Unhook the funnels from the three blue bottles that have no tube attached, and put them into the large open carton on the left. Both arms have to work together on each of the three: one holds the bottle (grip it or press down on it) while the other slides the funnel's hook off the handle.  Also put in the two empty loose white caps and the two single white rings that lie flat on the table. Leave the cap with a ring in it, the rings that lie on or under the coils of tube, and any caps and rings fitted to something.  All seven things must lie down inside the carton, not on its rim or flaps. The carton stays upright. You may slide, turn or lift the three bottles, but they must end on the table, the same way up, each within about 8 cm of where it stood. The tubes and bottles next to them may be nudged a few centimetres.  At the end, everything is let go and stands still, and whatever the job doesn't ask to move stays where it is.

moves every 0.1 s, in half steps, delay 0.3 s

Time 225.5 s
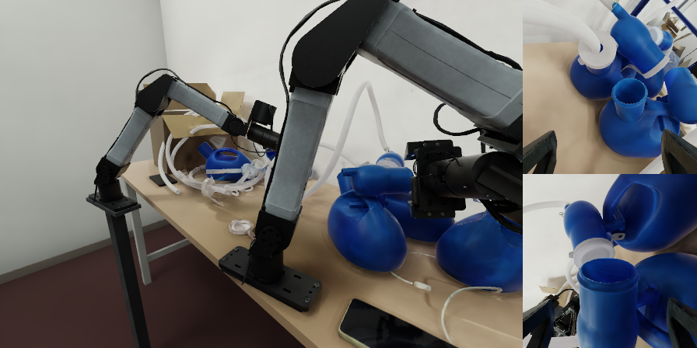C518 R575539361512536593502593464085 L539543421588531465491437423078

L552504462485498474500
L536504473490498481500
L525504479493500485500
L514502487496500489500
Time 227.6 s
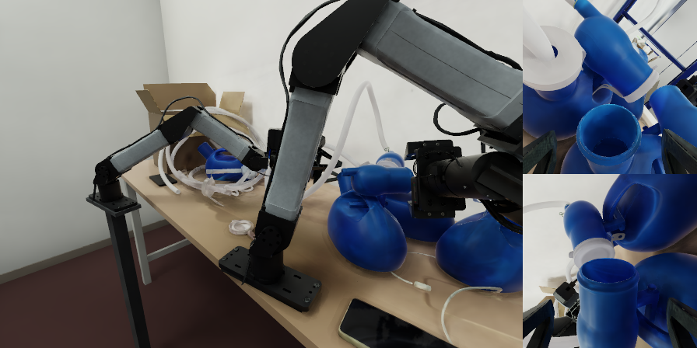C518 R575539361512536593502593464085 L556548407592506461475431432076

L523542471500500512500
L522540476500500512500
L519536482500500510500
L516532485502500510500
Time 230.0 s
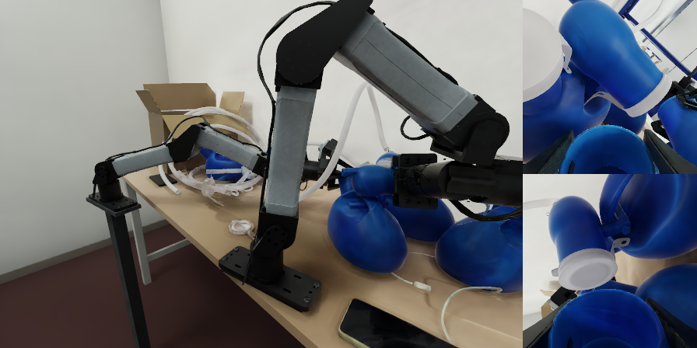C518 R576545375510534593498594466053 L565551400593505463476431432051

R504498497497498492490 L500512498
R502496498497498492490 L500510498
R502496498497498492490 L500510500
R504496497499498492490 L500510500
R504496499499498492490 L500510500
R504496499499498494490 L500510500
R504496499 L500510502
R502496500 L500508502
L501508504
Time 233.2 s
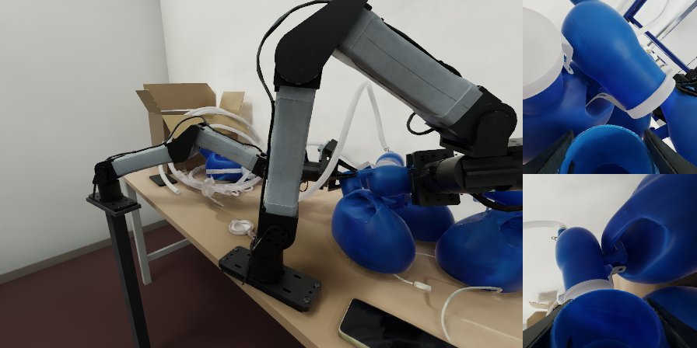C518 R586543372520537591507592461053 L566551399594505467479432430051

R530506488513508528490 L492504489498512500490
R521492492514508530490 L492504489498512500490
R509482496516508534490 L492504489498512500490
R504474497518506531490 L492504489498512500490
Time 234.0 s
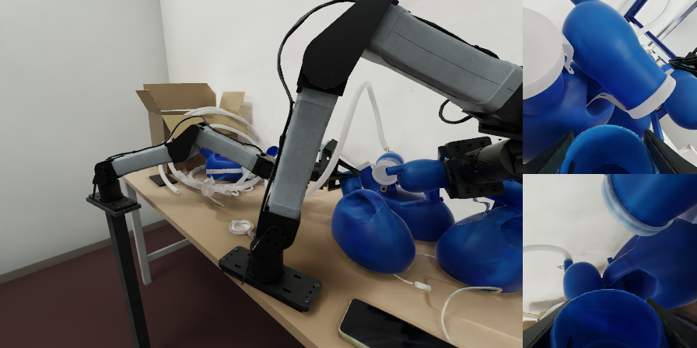C518 R599537368523540589512589457053 L566551399594505467480432430051

R490516502519508535490 L492504489498512500490
R488514502519508535490 L492504489498512500490
R488514502519508535490 L492504489498512500490
R490514502518506531490 L492504489498512500490
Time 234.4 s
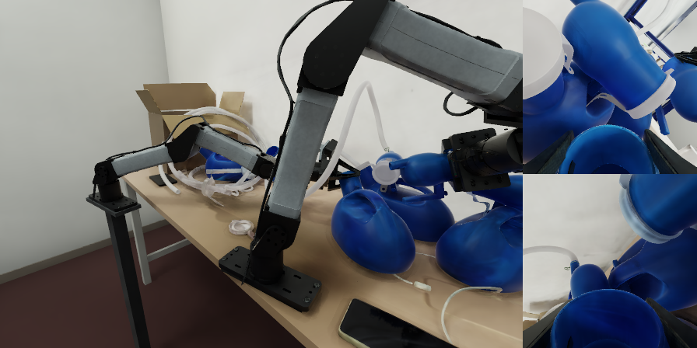C518 R599535368524540589513589456053 L566551399594505467480432430051

R492512503517506525490 L492504489498512500490
R492506503513504518490 L492504489498512500490
R494498503508502511490 L492504489498512500490
R498494502 L492504489498512500490
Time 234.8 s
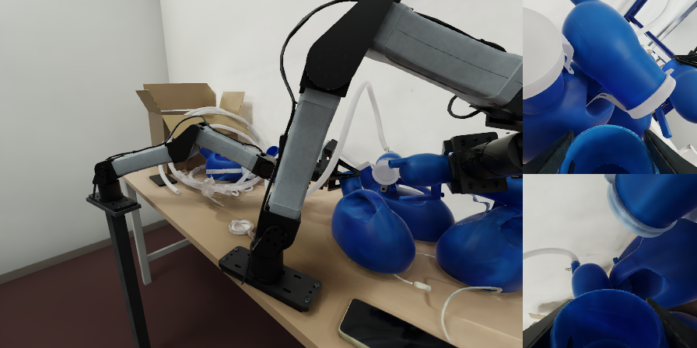C518 R599537368522538590503592460053 L566551399594505467480432430051

L492504489498512500490
L492504489498512500490
L492504489498512500490
L492504489498512500490
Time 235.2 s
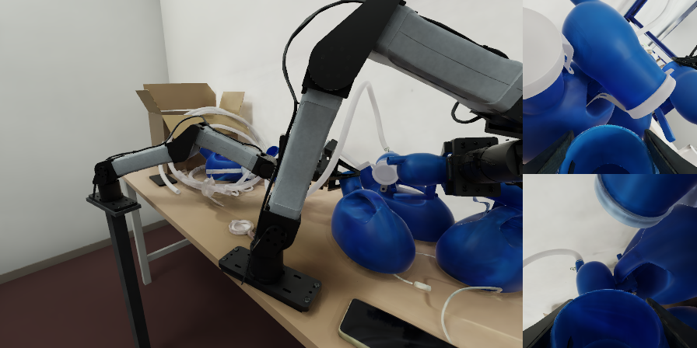C518 R598537368521536591498593464053 L566551399594505467480432430051

L492504489498512500490
L492504489498512500490
L492504489498512500490
L492504489498512500490
L492502489498512500490
L492504489498512500490
R499486494491498498490 L495496495498508502523
R494474489486498499490 L498490500501502504523
R479456486477496496490 L496474499498504500521
R460450481471494497490 L495432497490506488500
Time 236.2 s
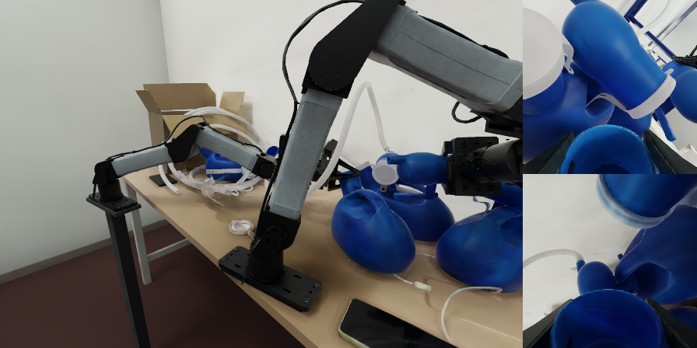C518 R598536368521536591498593464053 L566551399594505467480432430052

R438446483466492494490 L487412506487508484500
R420440484463488488490 L479392516486510480500
R417444491465490486490 L465378529486510480500
R422456494469490485490 L457362543485510474500
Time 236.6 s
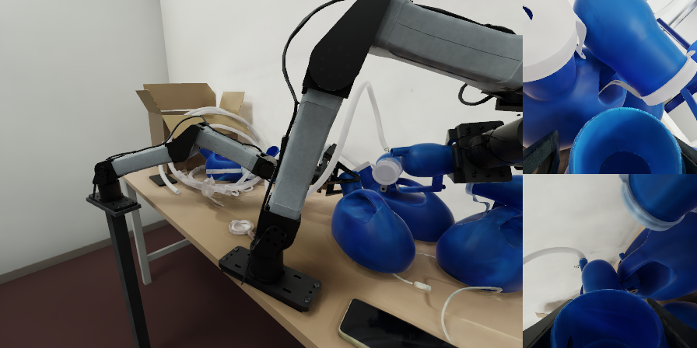C518 R597530366520544587502589454053 L565556400594512468484435426073

R438474495476494490490 L452358549483508473500
R451486497482494493490 L454354547482508471500
R463494499487496496490 L461358534482508471500
R469496500491498498490 L469364522482508471500
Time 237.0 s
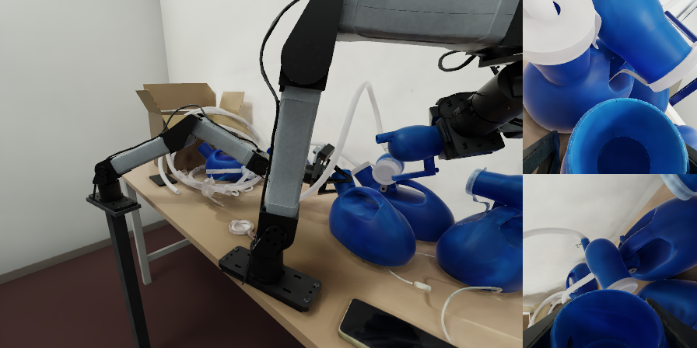C518 R587521365521554582512581443053 L559557405593519469488435425073

R476498500494500499490 L483364507482510469500
R480500502 L491362498482510467500
R482504501 L495362497482510467500
R484504499 L495362495482510467500
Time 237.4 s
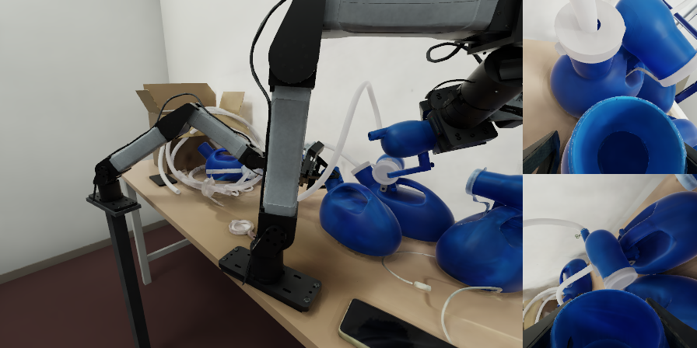C518 R584519365521556580515579441053 L554557410593522470491435424074

R484504499 L495362495482510467500
R484502501 L495362495482510467500
R486502501 L497364494482510467500
R492500499 L501372494484508466500
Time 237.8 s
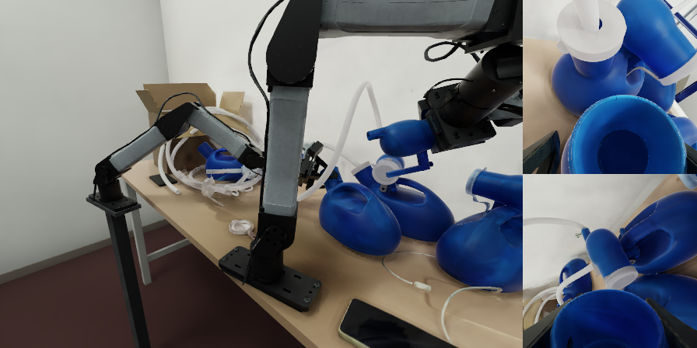C518 R584519365521556580515579441053 L554557411593522470491435424074

R496502501 L500400490487506472500
L502438489492504479500
L503468493495502485500
L503482495498500490500
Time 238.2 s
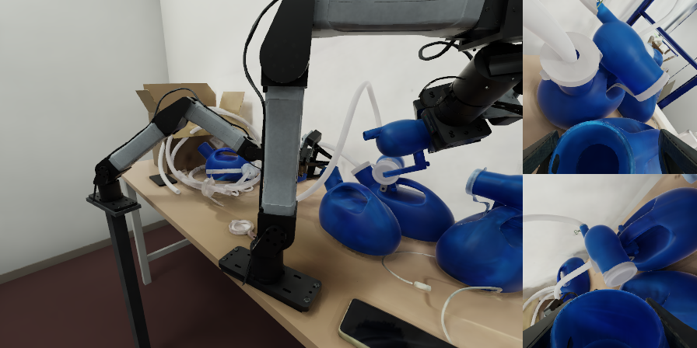C518 R582519365521557579515578439053 L553546411593514467485432428074

L504490497501500492500
hold
L502506500
L502512500
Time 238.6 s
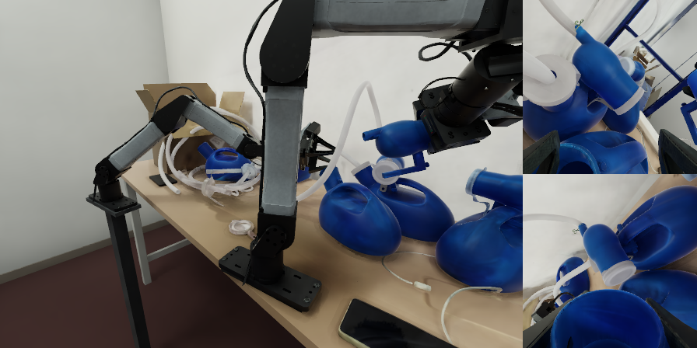C518 R582519365521558579515578439053 L553539410594506465478431431074

L502512502
L502512502
L502512502
L502512502
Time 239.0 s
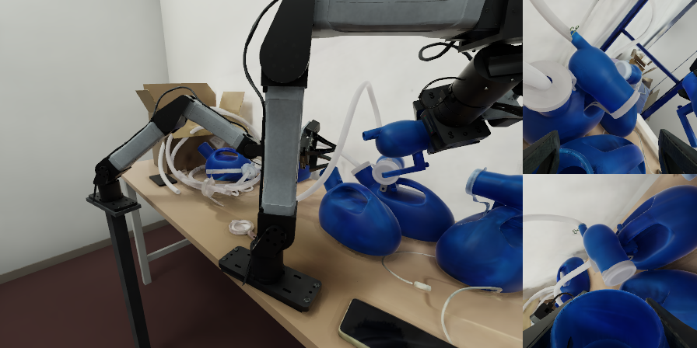C518 R582519365521558579514578439053 L554538410594504465477431431074

L502512502
L502512502
L502512502
L502512502
L502512500
L502512500
L502514500
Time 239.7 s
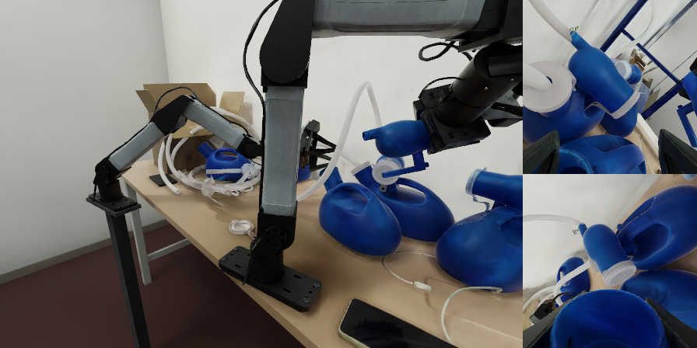C518 R582519365521558579514578439053 L554538410594504465477432431074

L500510500
L500506500
hold
hold
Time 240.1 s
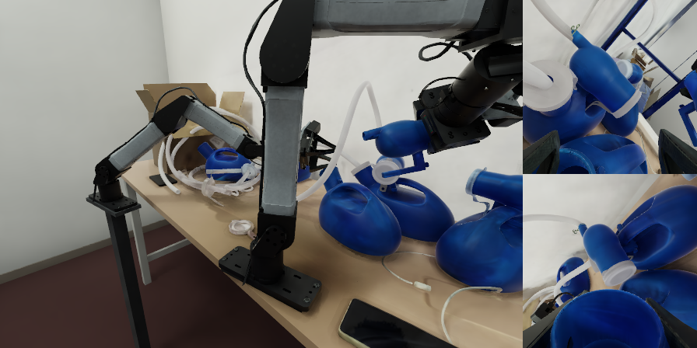C518 R582519365521558579514578439053 L554539410594505465478432431074

hold
L487492498513508502500
L477486496525516502500
L460480493541526503500
L444468492553532500500
R471498497491496496490 L430452493558536497500
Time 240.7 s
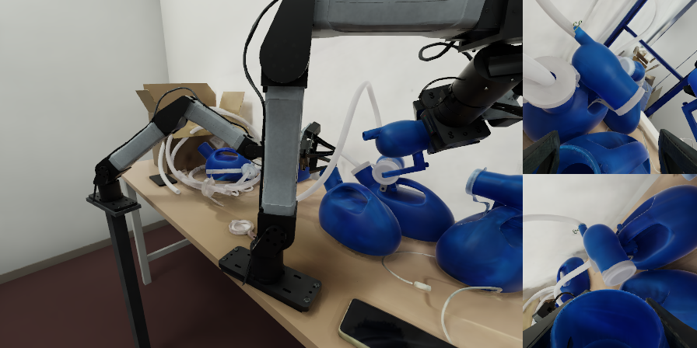C518 R582519365521558579514578439053 L554541410593507464478433429074

R442496496482492493490 L425446489560540493500
R404494495470486489490 L422454486562542493500
R377492496461482487490 L418472485560542497500
R364500499457480490490 L414488485561540501500
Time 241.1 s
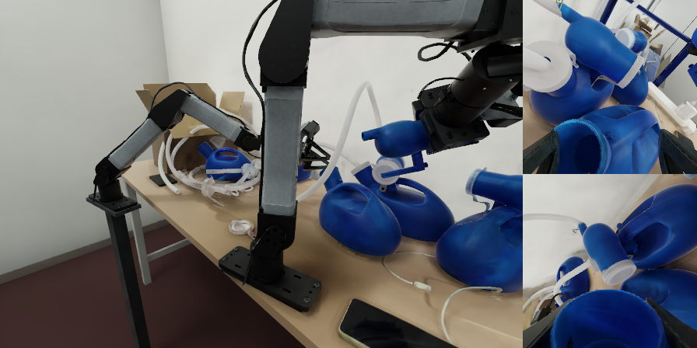C518 R579520365521559578515577438053 L547540409586521454467453418074

R357506506456480492490 L412494486561540501500
R366514513459482497490 L408492486559542501500
R379516516461484499490 L406488489559542499500
R402516518465488500490 L404484489559542499500
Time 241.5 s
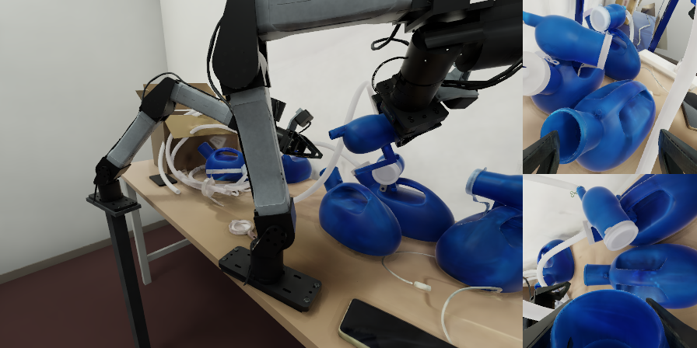C518 R562516366522568570526565428053 L539537408579532447453476415074

R420516517470492503490 L404478489558542497500
R438516516474492505490 L406470489558544495506
R448516514476494504490 L409464492558544493506
R456516514479492506490 L411460492558542493508
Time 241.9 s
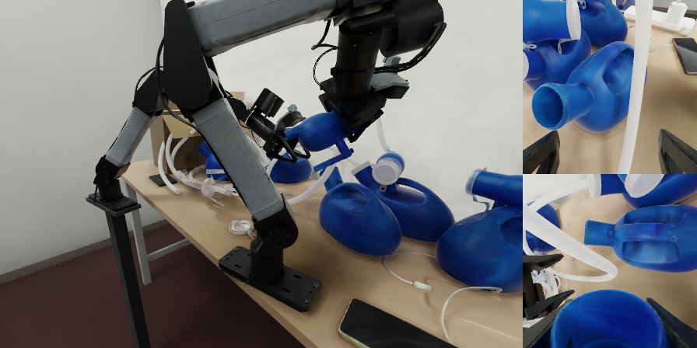C518 R541516371517578560539551423053 L528540407567550445437499422074

R460514514479492506490 L409462490558542495505
R466514514479492506490 L409464492558542495507
R468514516478492504490 L410466496558542497505
R471518518476490504490 L409466501558542497507
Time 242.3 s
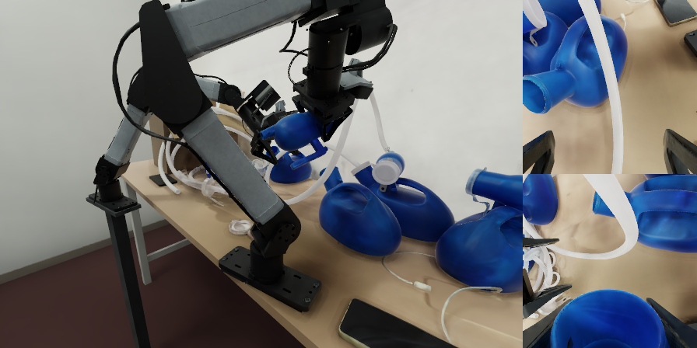C518 R530517376510583555547544424053 L517539407557564449423519439082

R473520521476488504490 L411466502557542498505
R481530530475486509490 L411464504557542498508
R485540539475484509490 L412462506557542500506
R493554548476482513490 L414462508557542500500
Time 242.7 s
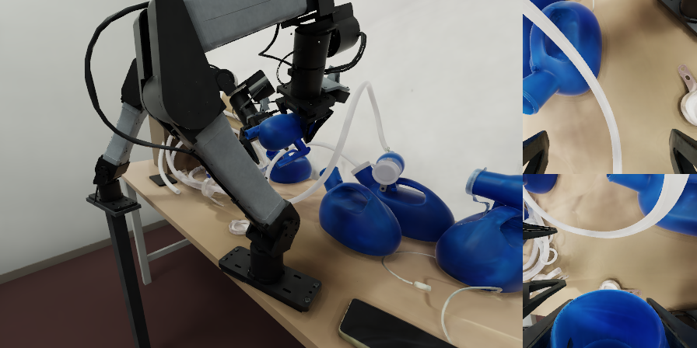C518 R519519380498588547557539428053 L506537405547578459412536468092

R498562557480480512490 L414462510557540500500
R508570564484482513490 L417464511557540502500
R509574572487480517490 L419466513557538502500
R502574577489482520490 L429468513553536500500
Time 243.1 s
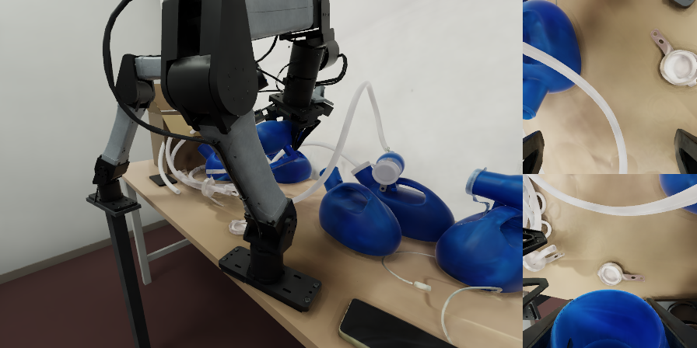C518 R515526385486593535562536430053 L498535405541586470409541494097

R493574583492482524490 L433472514549534501500
R469568585493484530490 L448474514541530501500
R451562586494488534490 L457476512535524500500
R431548580492490534490 L467480510528520499500
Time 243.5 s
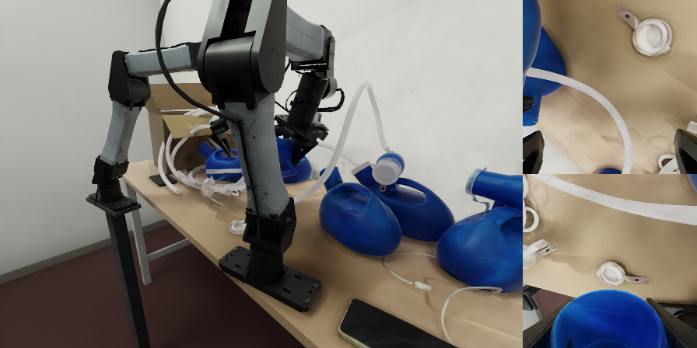C518 R515538394471593522563535431053 L490533404536592487411538524097

R422538571490494532490 L472484505522516500500
R425522559489496528490 L474484503514510499500
R432510551490496524490 L476486500508506501500
R449498544495498517490 L476486502
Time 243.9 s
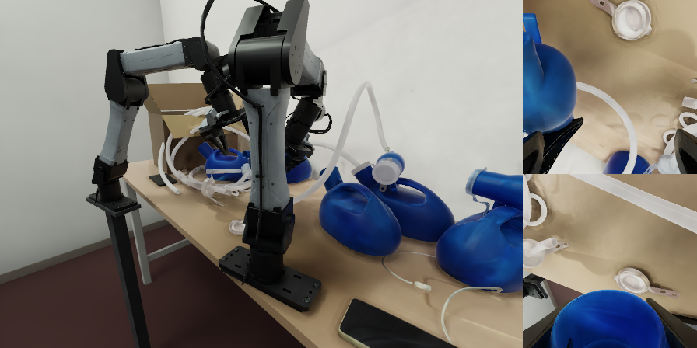C518 R507548406455588513562542434053 L487533404535594498415533541097

R460496536496496513490 L476488502
R474496525498496509490 L476488502
R484500521 L476488502
R490500514 L476488502
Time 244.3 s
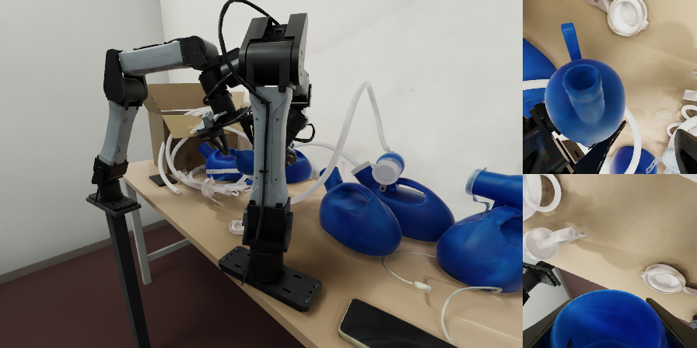C518 R496551413444582507560546434053 L487533404535594501417531546097

R494500511 L476488502
R496498511 L478488502
R498500511 L482492503
R498500511 L488498502
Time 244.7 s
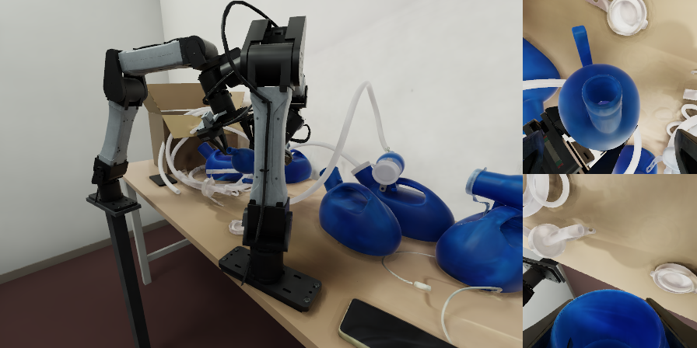C518 R494551414442581506559547434053 L486532404536593501417531547097

R498500509 L494504503
R499500504 L498506500
hold
hold
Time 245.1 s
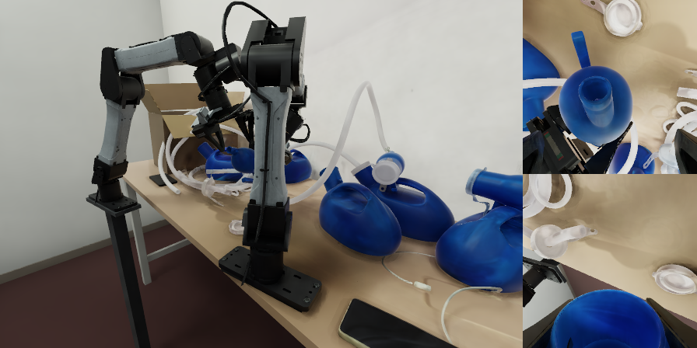C518 R494551415442581505559547435053 L484531404535594501417531547097

hold
hold
hold
hold
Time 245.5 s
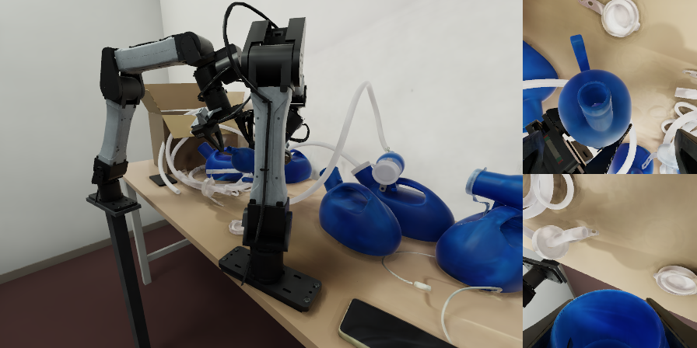C518 R494551415442581505559547435053 L484531404535594501417530547097

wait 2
L520520498498500502500
L540538495499502504500
L552548493498502502500
L557550489498502498500
L544538494497502494500
L534528498497502494500
L522530500
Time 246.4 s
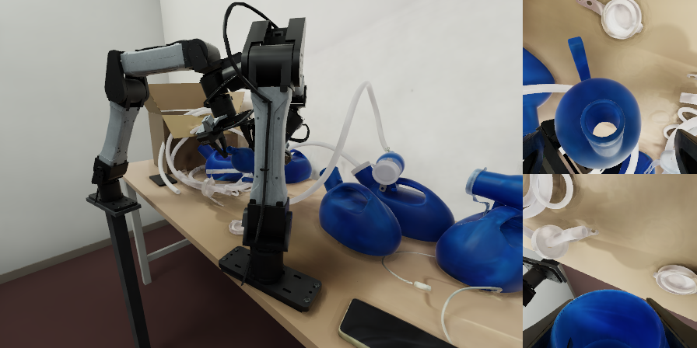C518 R494551415442581505559547435053 L488538403532595502416527547097

L517530503
L511528504498502502500
L509520504
L509512504498502502460
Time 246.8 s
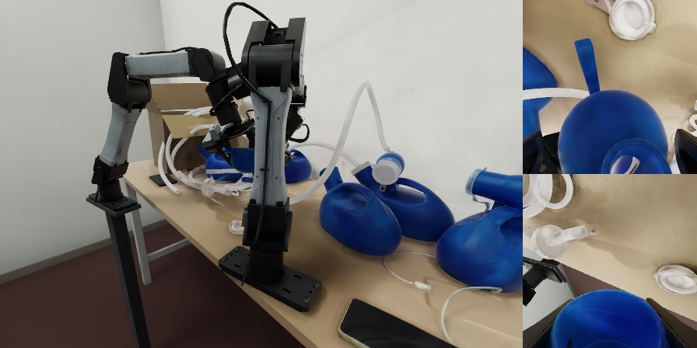C518 R494551415442581505559547435053 L491540402534594501417530547097

L507514505498502502460
L507512503498502502460
L509512502498502502460
L509512502498502502460
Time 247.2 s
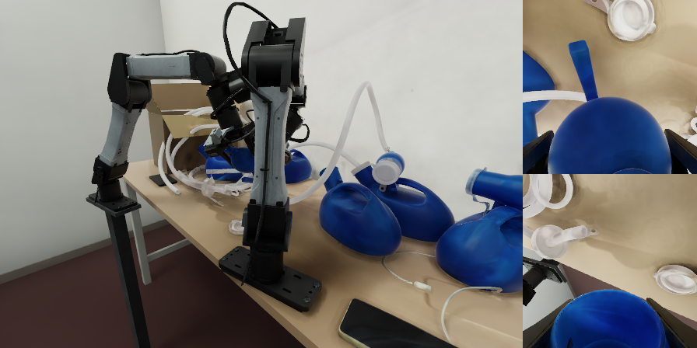C518 R494551415442581505559547435053 L491542403533594501416529546066

L509512502498502502460
L509510502
L509510502
L509508502
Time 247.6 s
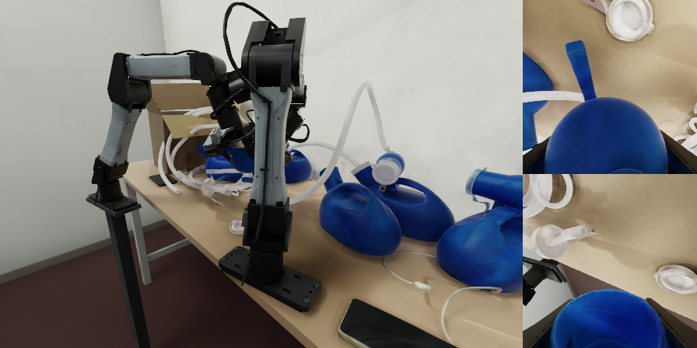C518 R494551415442581505559547435053 L491542403533594501416529546066

L506508501
L506508499
L506508499
L506508499
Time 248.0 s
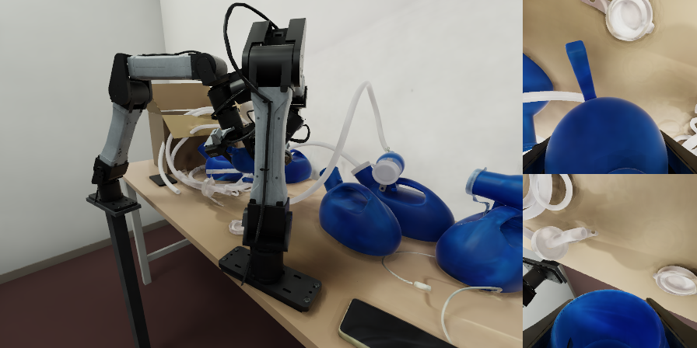C518 R494551415442581505559547434053 L491542403533595501416529547066

L506508499
R500500498500500500534 L502504500
R502504498500500500534 L498500498
R502502498500500500529
R504502499 L496490501
R504502501 L495484497
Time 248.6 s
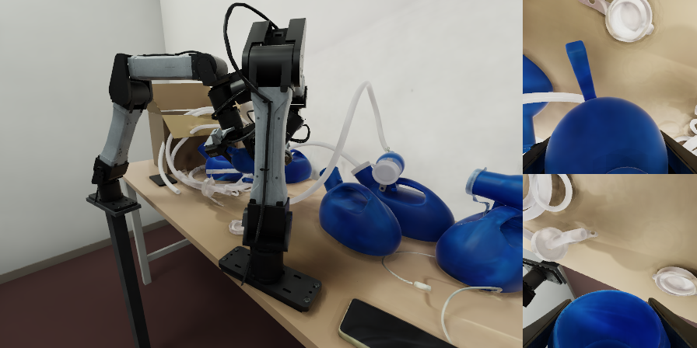C518 R494551415442581505559546434071 L491543403532595500416528546066

R504504501 L495484497
R515486491498498500500 L495486497
R525470481494498503500 L495486497
R535452479494496503500 L495486497
R541446478494496503500 L496486499
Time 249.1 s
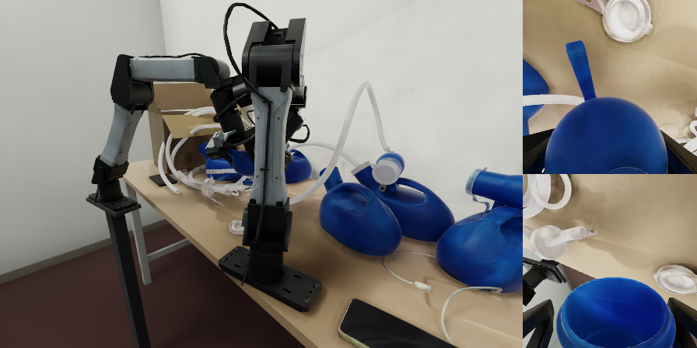C518 R494551415442581504559546434086 L491544403531595501416527546066

R541452490498498500500 L496486499
R541460503500500498500 L496486499
R531482502 L496486501
R520498498 L496488501
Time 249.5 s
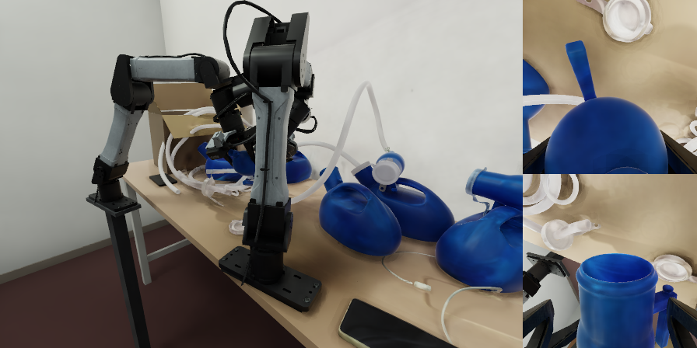C518 R499543414441581505559547435086 L491544403531595501416527546066

R513510492494498499500 L498492502
R511512494
R512514498
R512514500
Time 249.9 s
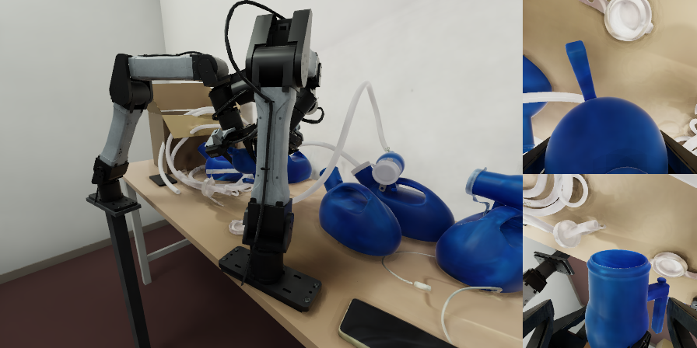C518 R502537415441581507559548435086 L491542404532595500416529546066

R512512500
R508506499
R504502499
hold
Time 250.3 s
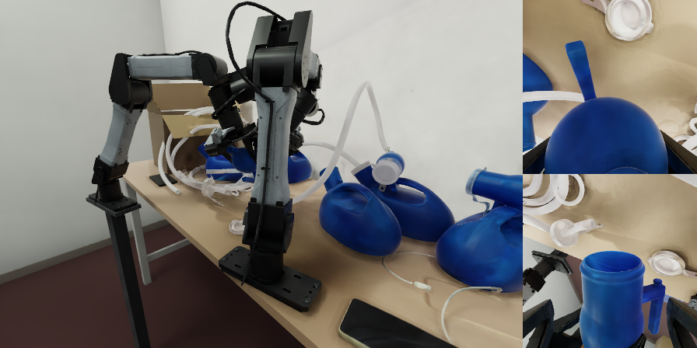C518 R502538415441581506559548435086 L491542404532595500416529546066

hold
hold
L487502505498490500490
L473500509494480499490
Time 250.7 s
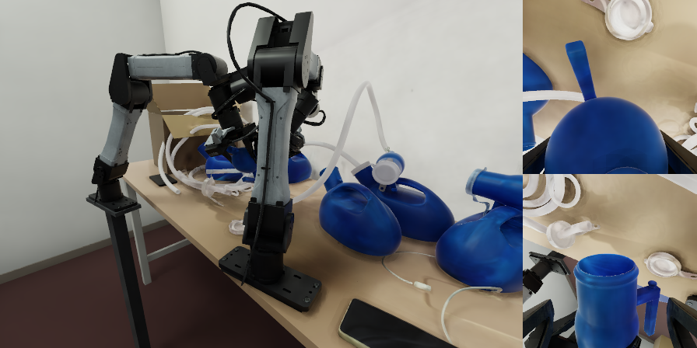C518 R503539415442581505560547435086 L491542404532595500416529546066

L448498528490464502490
L435484543487452498490
L423464567489444498490
L417454591490438502490
L423442610492438501490
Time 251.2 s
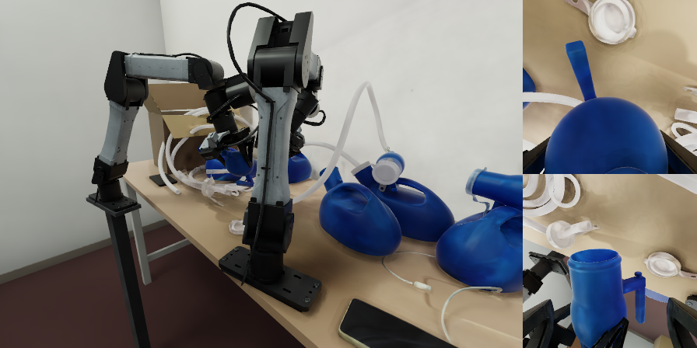C518 R503539415442581505559547435086 L484545406529596502412526539066

L422440616494442503490
L426438615494446501490
L427436611494448501490
L429436611494450499490
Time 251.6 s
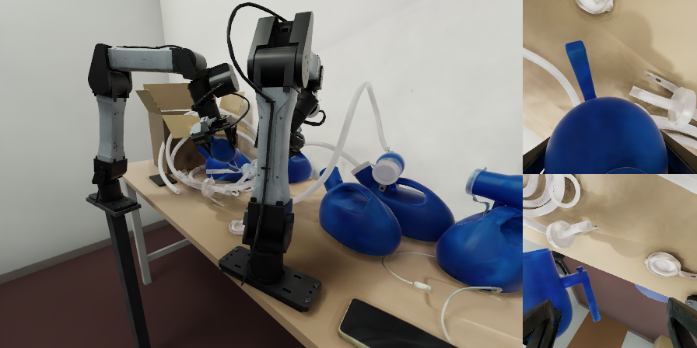C518 R503539415442581505560547435086 L472537420529595506405528512066

L432434608493450495490
L438426607494452491490
L440420605494452487490
L440422603493454485490
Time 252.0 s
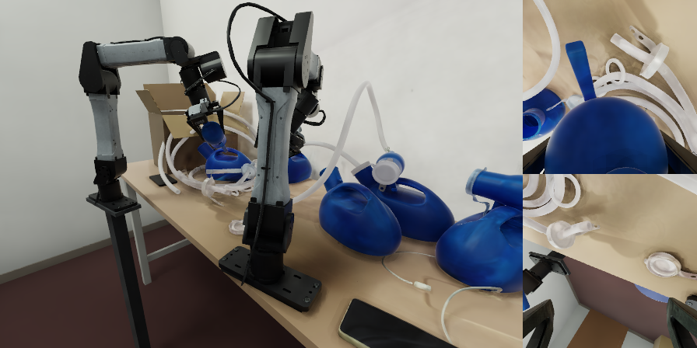C518 R503539415442581505560547435086 L462527439528595512405529486066

L439426601491454483490
L439432601491454483490
L441432598492454481490
L441436598492456479490
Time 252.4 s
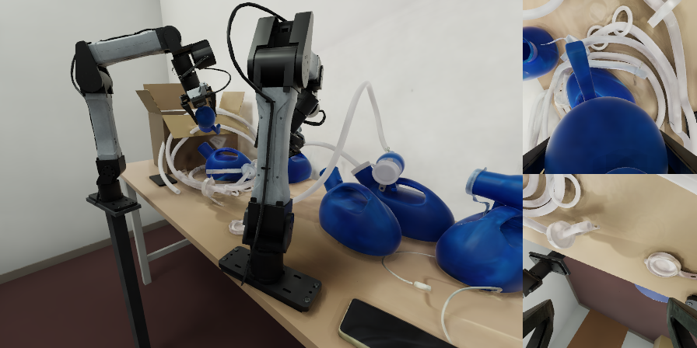C518 R503539415442581505560547435086 L452516459530593520415535461066

L441440598492456477490
L442448602494456477490
L446454605494456477490
L447464609494458477490
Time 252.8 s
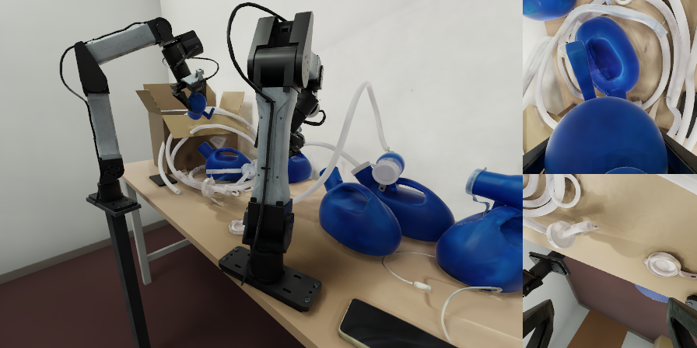C518 R503539415442581505560547435086 L441505478533590528433543440066

L448466613493456475490
L444470614495456472490
L444472616497454472490
L443482618497454470490
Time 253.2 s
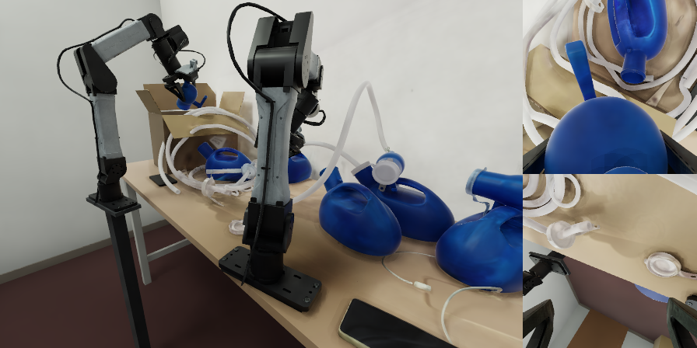C518 R503539415442581505560547435086 L427496499533586539460550423066

L441488621497454470490
L437502623495454470490
L436508626497454470490
L437524619493456471490
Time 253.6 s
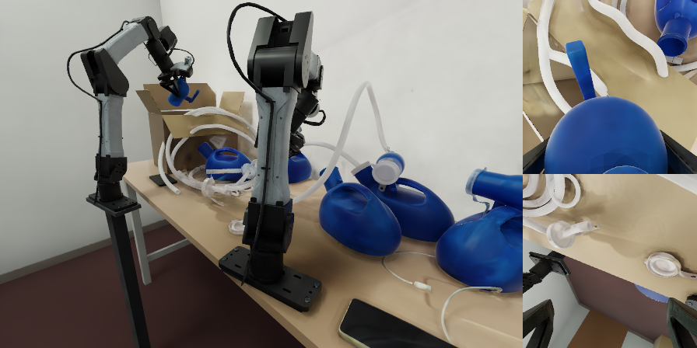C518 R503539415442581505559547435086 L416493515531583547484553417066

L438532615493456471490
L444548604489460474490
L450562595487462476490
L463572576484470479490
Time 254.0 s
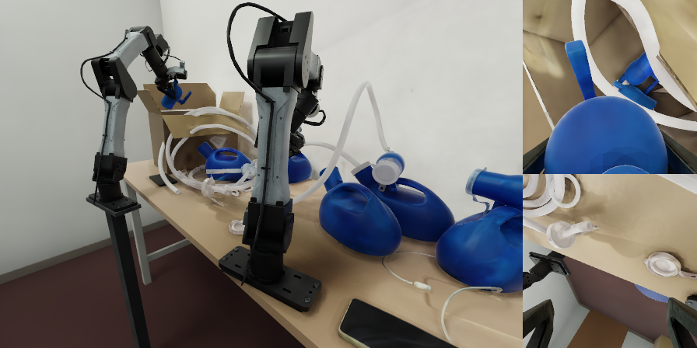C518 R503539415442581505559547435086 L400497535526582552514550414066

L473580564483476483490
L481584552481482485490
L486586545479486488490
L491576538482488489490
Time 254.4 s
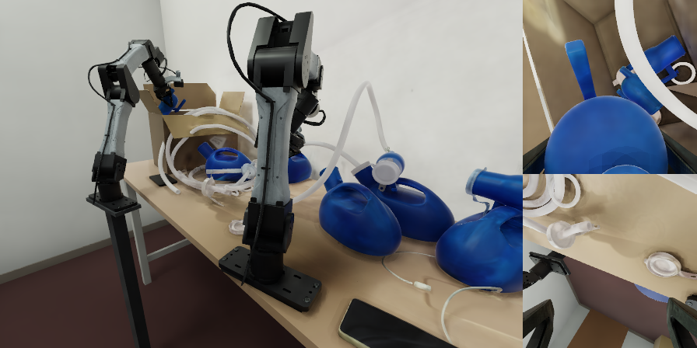C518 R503539415442581505559547435086 L392505545522584549531542415066

L493568530484490489490
L498554521488492490490
L499544516490494492490
L501528516495496493520
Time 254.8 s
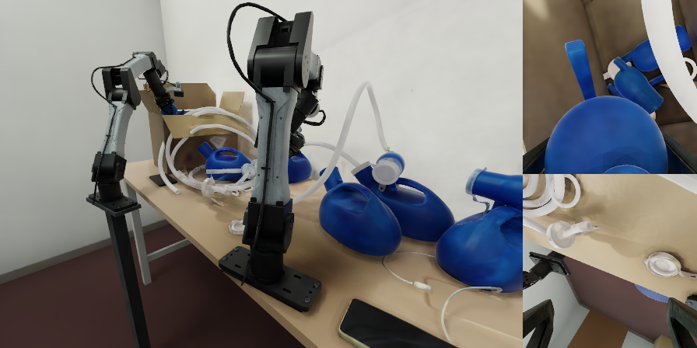C518 R503539415442581505559547435086 L389517549521589541538532413066

L503516516499498492520
L503514516499498492518
L503516516499498492500
L505516513497498492500
